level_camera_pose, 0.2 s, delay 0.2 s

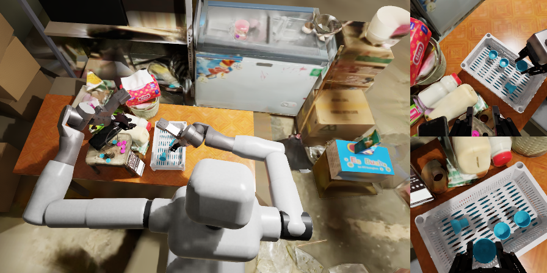R -145 1121 534, -43 87 25, 50 0 87, 34. L -316 953 562, 44 82 37, 64 0 -77, 29. Camera 1257, 1 89 46, 100 -1 0
R464780384457587525550500587034 L421738391544582537564500423029

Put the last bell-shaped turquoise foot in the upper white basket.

R464785383457587525550500587022 L421738391544582537564500423030
